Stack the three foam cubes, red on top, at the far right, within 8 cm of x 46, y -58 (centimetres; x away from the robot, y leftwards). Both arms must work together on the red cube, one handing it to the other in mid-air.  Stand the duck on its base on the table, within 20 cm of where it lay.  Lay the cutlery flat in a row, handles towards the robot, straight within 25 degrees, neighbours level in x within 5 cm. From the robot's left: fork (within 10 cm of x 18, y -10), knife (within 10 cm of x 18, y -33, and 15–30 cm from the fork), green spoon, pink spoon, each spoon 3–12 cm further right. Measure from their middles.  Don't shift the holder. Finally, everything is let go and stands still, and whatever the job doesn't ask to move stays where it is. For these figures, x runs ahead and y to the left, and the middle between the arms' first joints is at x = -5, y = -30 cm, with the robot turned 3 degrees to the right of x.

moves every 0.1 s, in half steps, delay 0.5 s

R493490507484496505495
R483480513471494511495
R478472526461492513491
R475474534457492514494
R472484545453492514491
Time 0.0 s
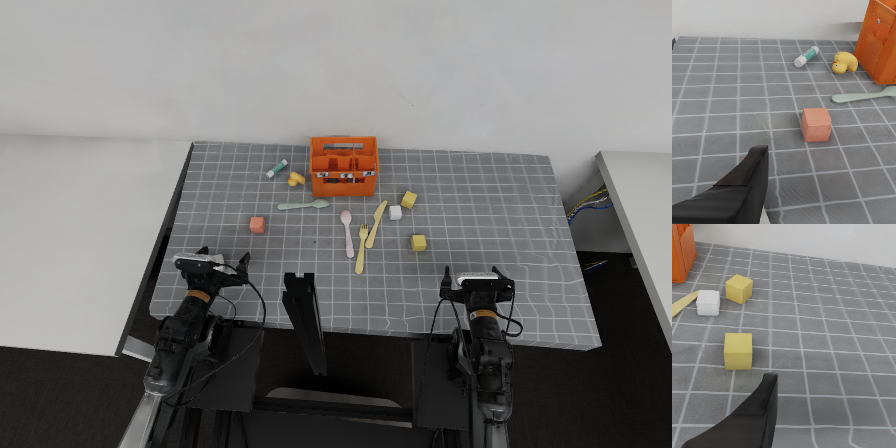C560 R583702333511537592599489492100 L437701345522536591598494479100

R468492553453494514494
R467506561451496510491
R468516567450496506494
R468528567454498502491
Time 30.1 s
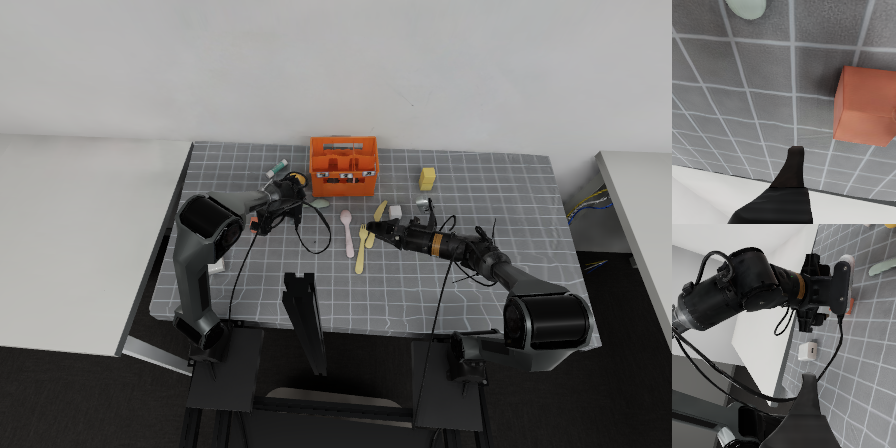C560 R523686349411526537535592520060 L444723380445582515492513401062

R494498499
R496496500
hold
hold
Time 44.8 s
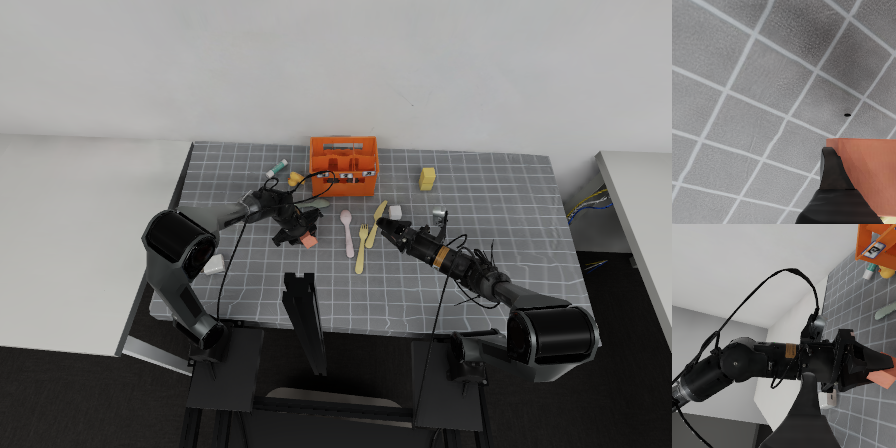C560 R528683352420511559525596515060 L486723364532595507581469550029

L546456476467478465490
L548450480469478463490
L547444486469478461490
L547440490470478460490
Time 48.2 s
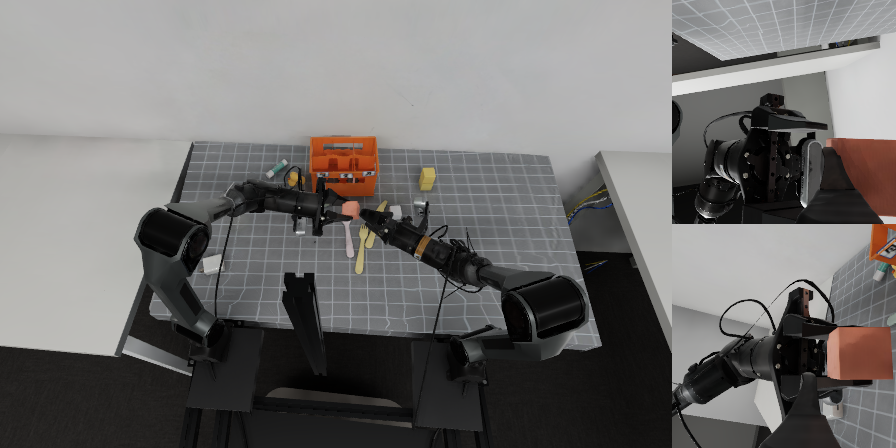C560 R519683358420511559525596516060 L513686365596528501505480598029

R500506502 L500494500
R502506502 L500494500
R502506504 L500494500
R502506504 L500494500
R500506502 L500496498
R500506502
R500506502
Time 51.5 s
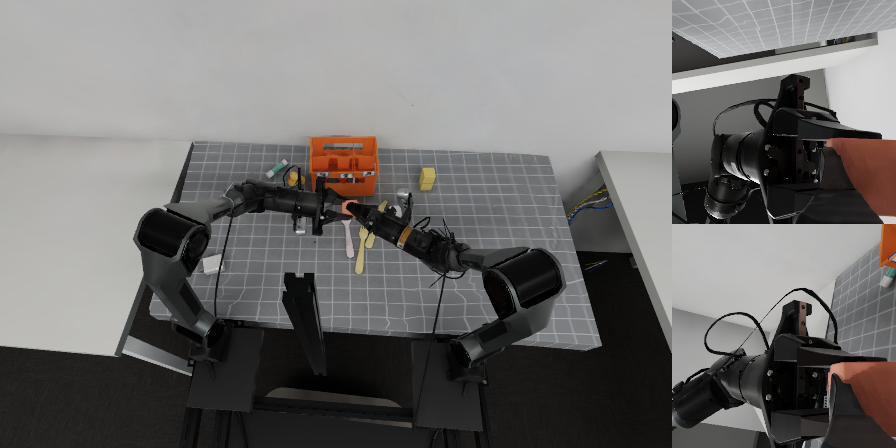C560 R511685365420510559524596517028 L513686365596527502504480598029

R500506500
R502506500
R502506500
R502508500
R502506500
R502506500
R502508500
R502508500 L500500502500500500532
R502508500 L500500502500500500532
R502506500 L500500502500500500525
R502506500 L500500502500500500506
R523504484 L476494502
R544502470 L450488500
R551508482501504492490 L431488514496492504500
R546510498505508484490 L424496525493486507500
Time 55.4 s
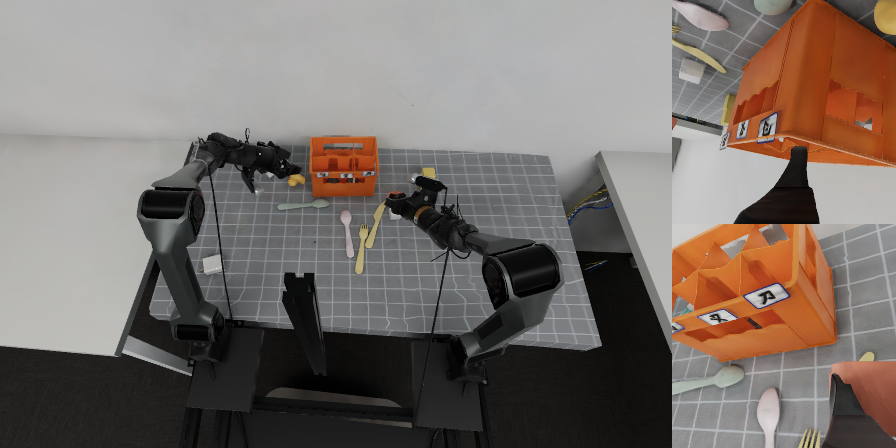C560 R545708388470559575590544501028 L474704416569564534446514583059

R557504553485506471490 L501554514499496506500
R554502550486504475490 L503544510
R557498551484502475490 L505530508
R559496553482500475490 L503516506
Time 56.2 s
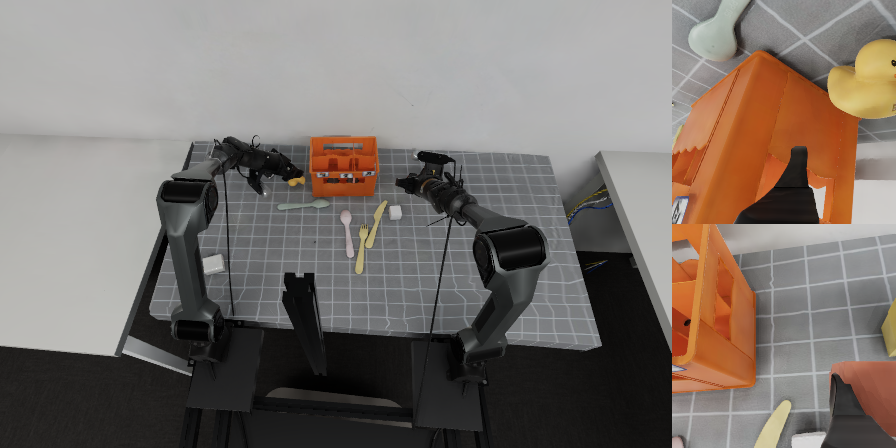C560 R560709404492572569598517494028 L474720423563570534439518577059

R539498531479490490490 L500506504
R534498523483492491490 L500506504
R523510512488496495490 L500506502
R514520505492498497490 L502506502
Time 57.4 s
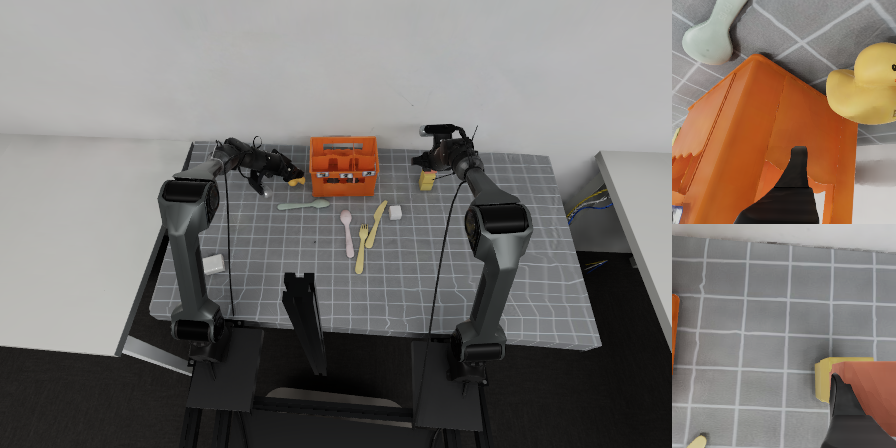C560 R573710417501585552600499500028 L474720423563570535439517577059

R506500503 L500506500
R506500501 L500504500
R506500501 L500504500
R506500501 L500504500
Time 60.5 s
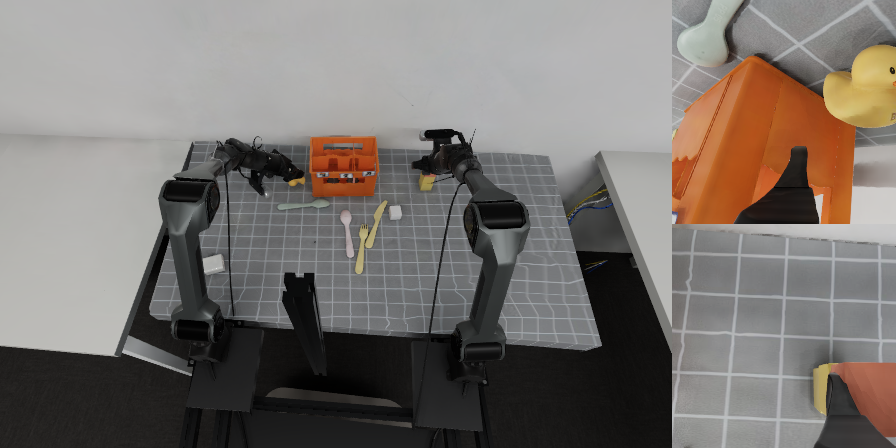C560 R575715419500585552600500500032 L474721423562570535438516577059

R502502496
R500502496
R500502496
R500502496
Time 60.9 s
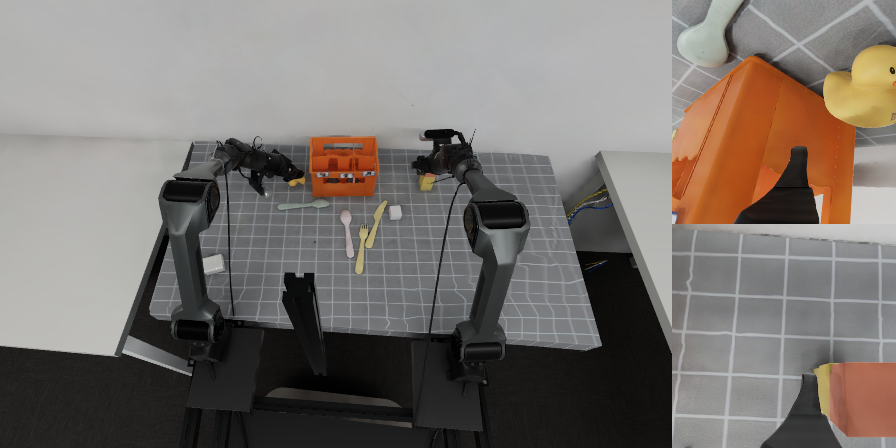C560 R574715419500585552600500500060 L474721423562570535438516577059

R500502496
R500502496
R500502496
R500502496
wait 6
L504522502
L506542503500504500500
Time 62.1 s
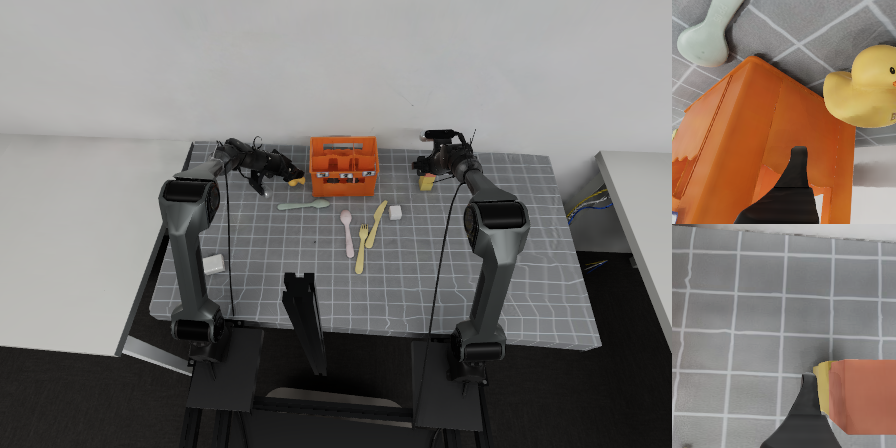C560 R575716418500586552600500500060 L474721423562570535438516577059

L508550503500506500500
L506544503
L506528505
L505516508502502498500
L505508508
L503504508
L503496510504502498460
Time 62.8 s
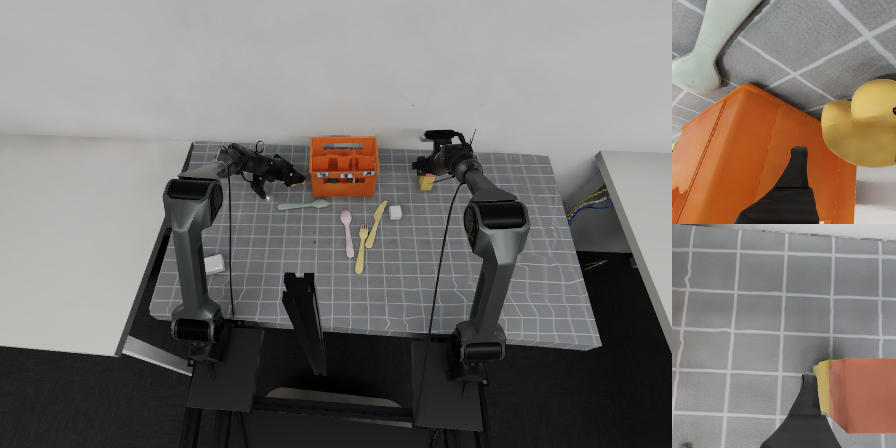C560 R575716418500586552600500500060 L475729423563571533440517578059

L503492510504502498460
L501492508504500500460
L501492506502500498463
L501492506502500498463
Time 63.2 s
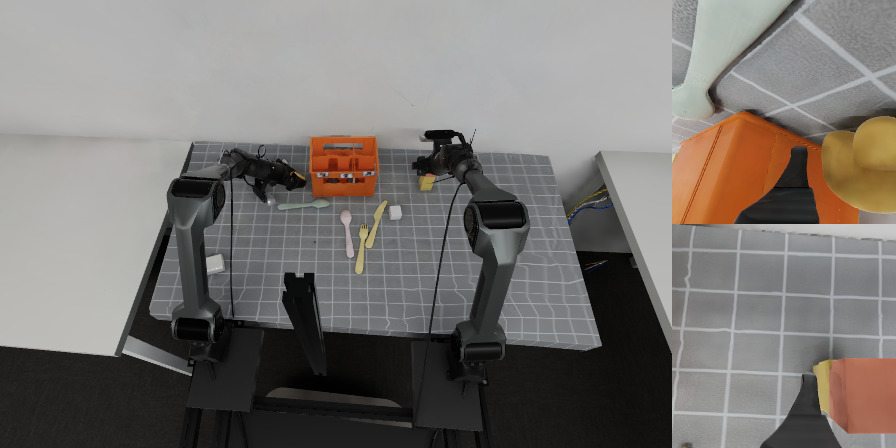C560 R575716418500586552600500500060 L475732423563571532441517579059

L503492506502500498463
L501478506
L498466504
L496448502
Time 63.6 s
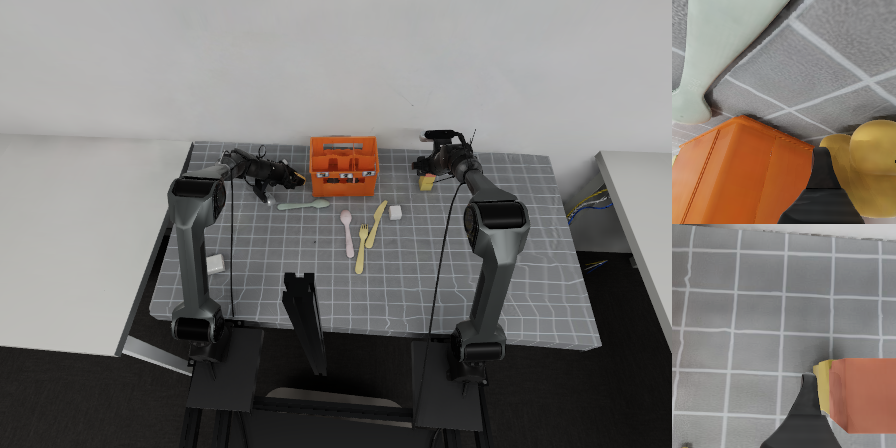C560 R575716418500586552600500500060 L475733423563571532441517579038

L494430501
L494442501
L496460500
L498478502
L496482502
L498482502
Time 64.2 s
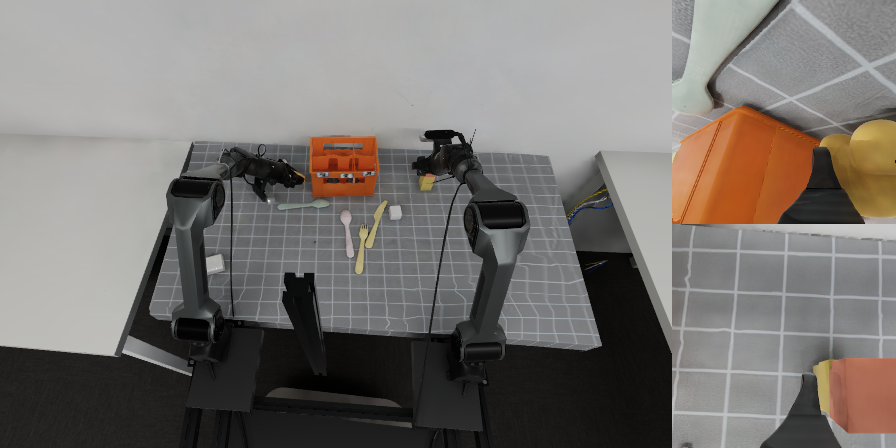C560 R575716418500586551600500500060 L475729423563571532441516579038

L498482502
L496482502
L496482502
L498482502
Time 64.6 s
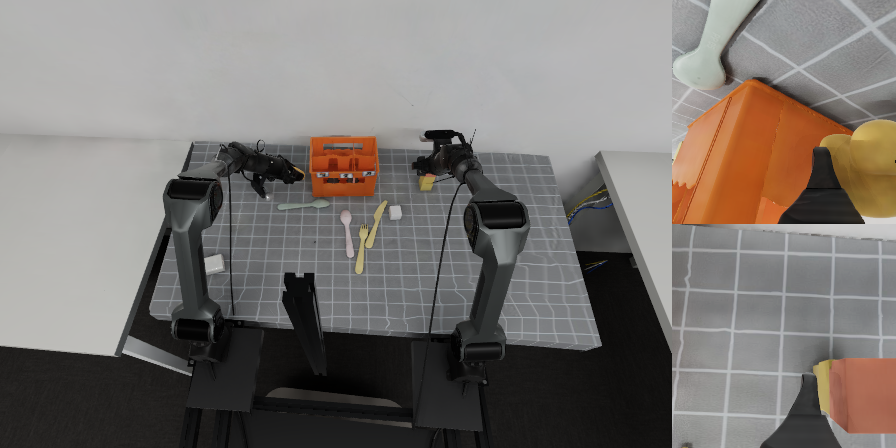C560 R575716418500586551600500500060 L475726423563570532441516579037

L498482502
L498482502
L496482502
L496482502
L496484504
L496486504
L498486504
L498488502
L498488502
L498488502
L496488502
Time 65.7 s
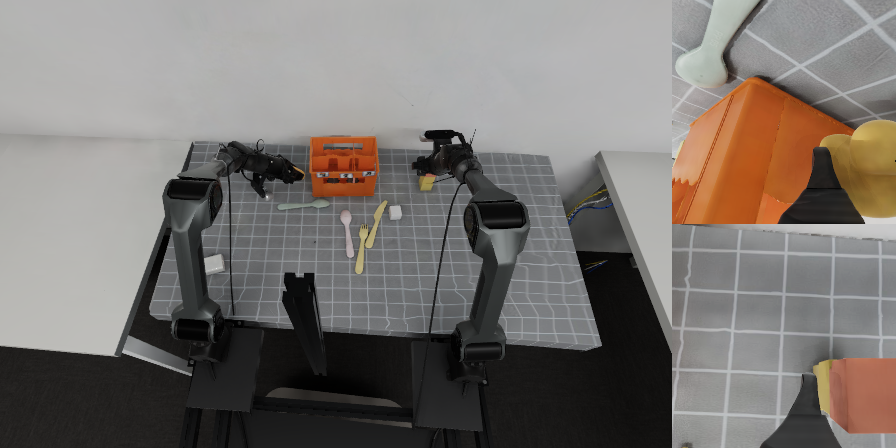C560 R575716418500586551600500500060 L475725423564570532442516580037

L496488502
L496490502
L498490502
L498490502
L498492502
L498494502
L498496502
L498496500
hold
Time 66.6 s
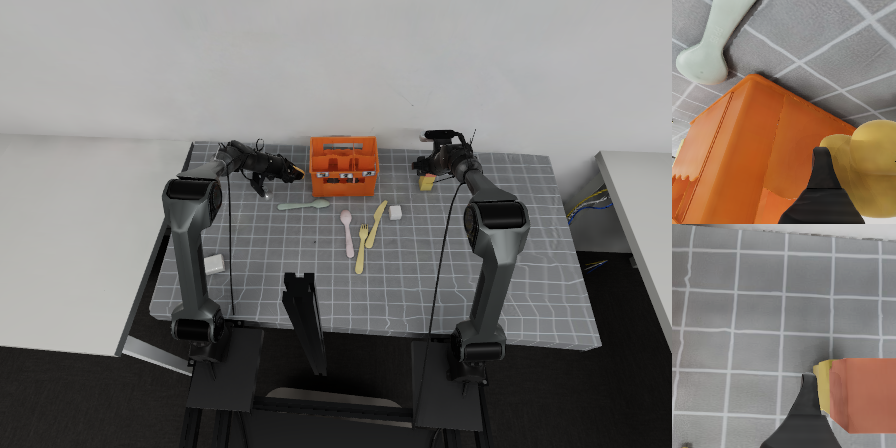C560 R575716418500586551600500500060 L475724423564570532442516580037

hold
hold
hold
R500470500 L485498485507502513490
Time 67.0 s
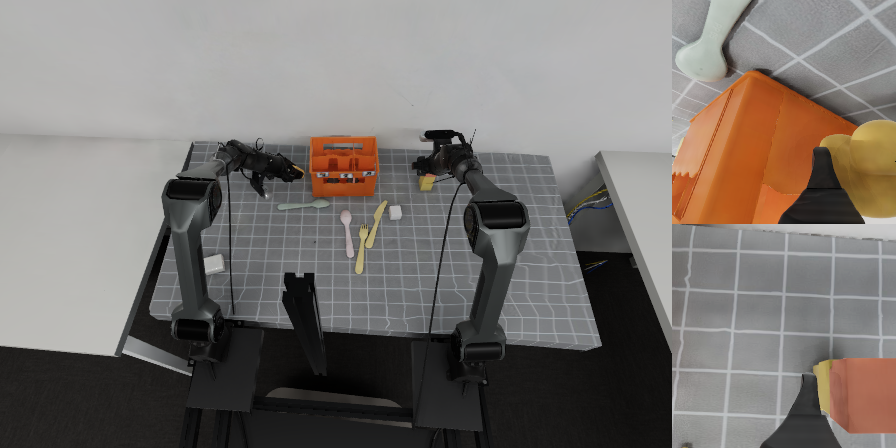C560 R575716418500586551600500500060 L475724423564570532442516580037

R500440500 L470498473516506525490
R500438502 L468502475516506525490
R483438483500504502493 L461506471521508530490
R467448463496508504493 L455508464521508534490
R469466467496510504500 L463508471519508529490
R462488459494512504492 L468506475516508527490
R456506452490514505492 L468506473516510527490
R451512446488514505500 L467506467519510529490
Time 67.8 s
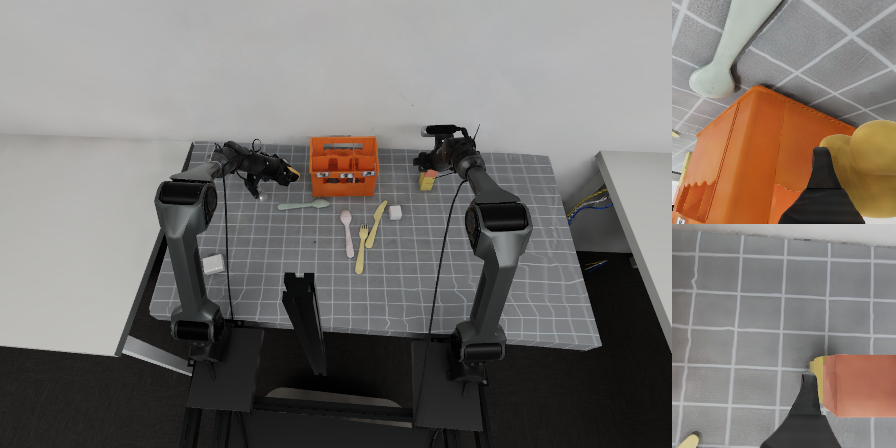C560 R575709417500586550600500500057 L470722419557574535443504582037

R444518451488516505500 L465506465519512531490
R440522455490516503500 L465504465519512531490
R438526457490518503500 L465504465519512531490
R438528455490518501500 L465504465519514531490
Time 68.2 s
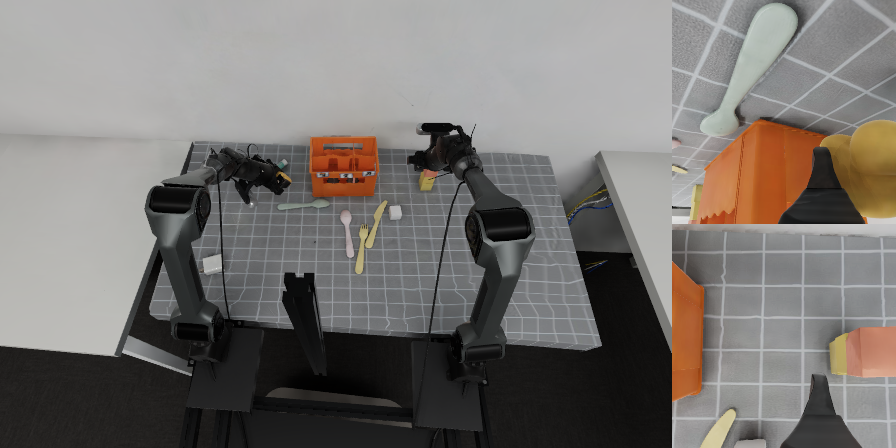C560 R567705410500588547600503494046 L464721413548578539448490585037

R440526453490518499500 L465506465517514531490
R442528451492518497500 L465506467517514531490
R443528449492520497500 L465508471517516531490
R447530446494520495500 L466508475517516531490
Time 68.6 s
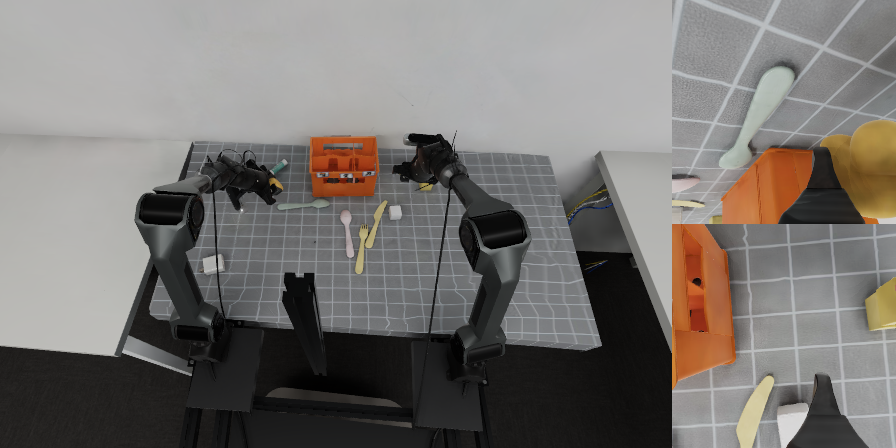C560 R556709402501591541599505486046 L458721407540581544456475586037

R449530444494522495500 L466508477517516531490
R455542446495520492500 L462510479519518536490
R460556449497520492500 L458510480522522540490
R479546468499514494500 L471508488517516531490
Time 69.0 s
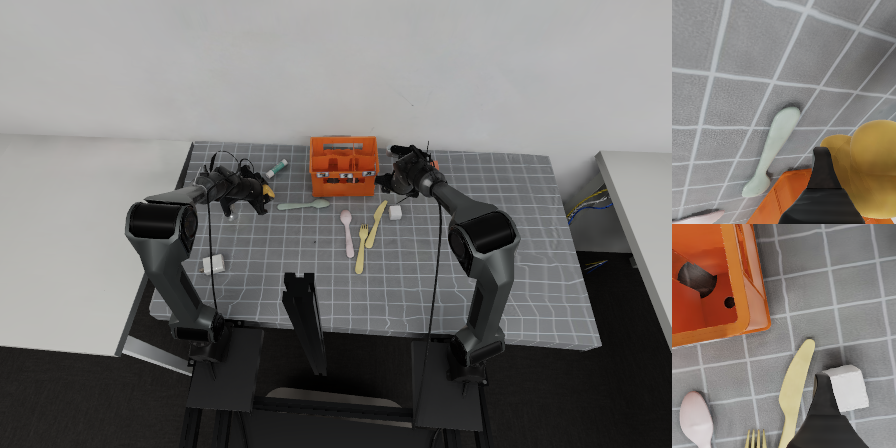C560 R544713393505593536597504477046 L453721401531582548467462587037

R495550486500508496500 L471508494517518533490
R502552502 L468510497517520537490
R503542506 L462512501520526542490
R504526506 L462512507520528544490
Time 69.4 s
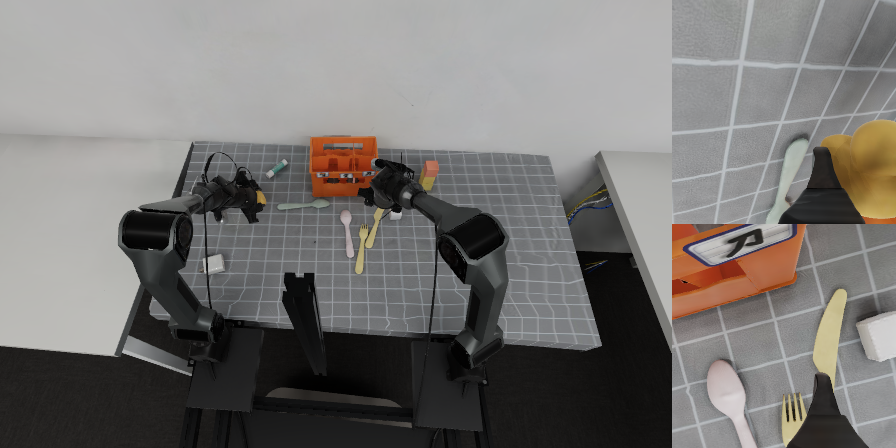C560 R535718384510594533595501467046 L447722396522582552483451585037

R504512506 L465512517520528544490
R504508504 L468514521520528544490
R504508504 L470516523518528545490
R504508504 L472518522518528545490
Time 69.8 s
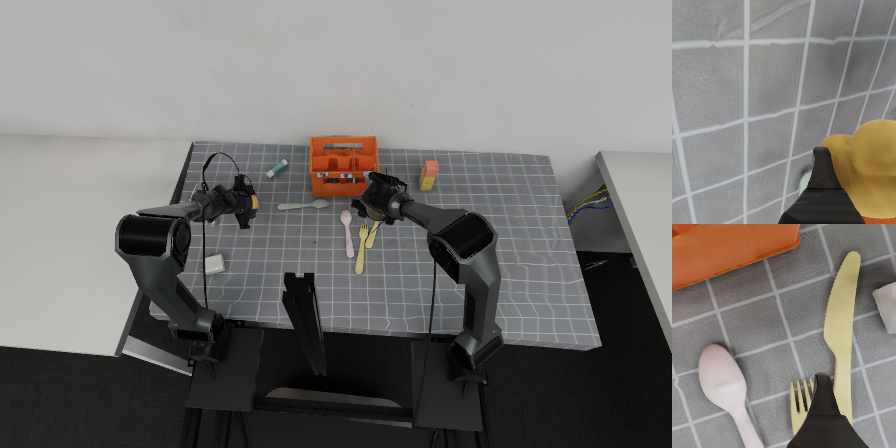C560 R533725381512594532594500465046 L442723395514581557500443582037

R504508504 L476516522518530545490
R504506504 L480514522518530545490
R504506504 L484512521516530545490
R504506504 L486510519516530545490
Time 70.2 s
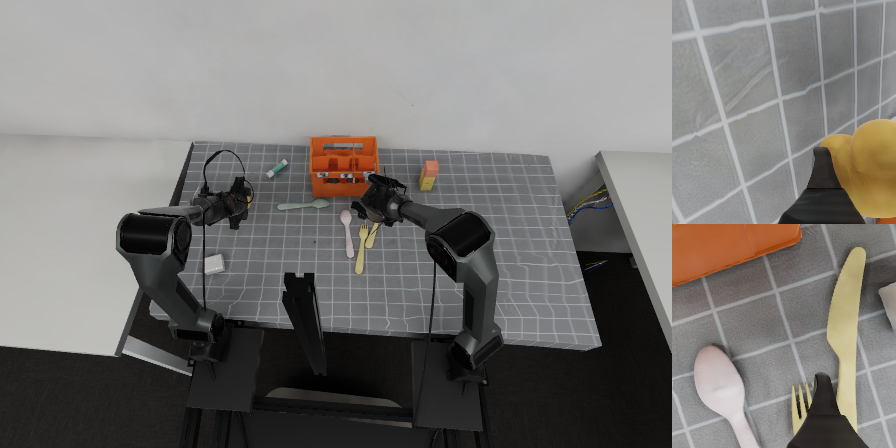C560 R533726382512594533594500465046 L437724398506577563525437574037

R504506502 L490508519516532545490
R504506502 L492506519518532545490
R502506502 L496504518518532543490
R502504502 L500502518518532543490
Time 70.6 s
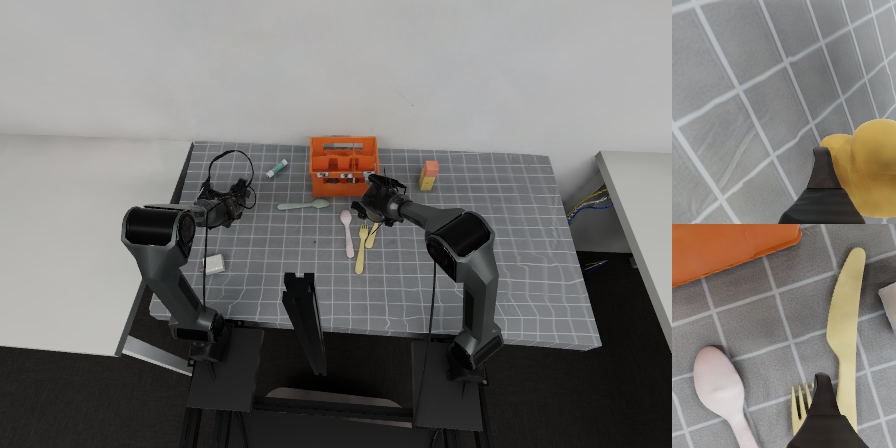C560 R533726382512594533594500465046 L433725401499572570549440563037

R502504502 L504502518518532543490
R502502502 L506500518518532543490
R502502502 L509500515520534540490
R502502502 L513498513520534540490
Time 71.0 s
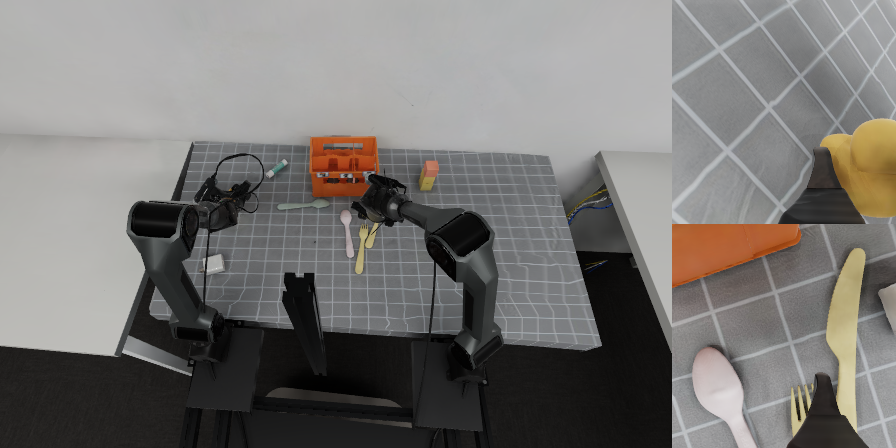C560 R533726382513594533594500465046 L431726404496565575571448548037

R502502502 L517498511520534540490
R502502502 L517496511520532540490
R502504502 L519496508521532538490
L523494508521532538490
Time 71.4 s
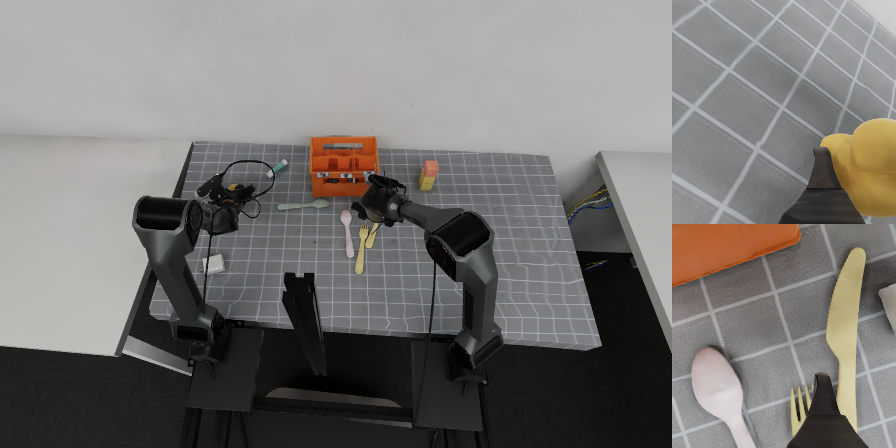C560 R533726382513594533594500465046 L431726407497558581587462531037

L527496506523532536490
L529496506523530536490
L523512508518522525490
L515524513511514515490
